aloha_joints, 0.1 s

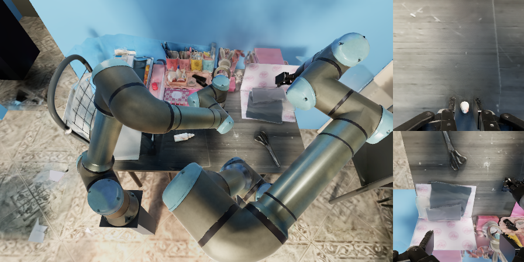R joints 44 -126 111 -96 -70 -41, 377 -369 411, 47 0 -88, 2 100 1, 88. L joints 36 -60 100 -131 -90 -54, 466 -122 16, 0 1 -100, 1 100 1, 28. Camera -184 -14 996, 51 -1 -86, 2 -100 2
[0.624, -1.039, 1.739, -2.281, -1.572, -0.934, 0.32, 0.768, -2.201, 1.943, -1.677, -1.229, -0.708, 1.00]

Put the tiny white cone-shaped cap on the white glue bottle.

[0.626, -1.035, 1.739, -2.286, -1.573, -0.933, 0.32, 0.768, -2.201, 1.943, -1.677, -1.229, -0.708, 1.00]
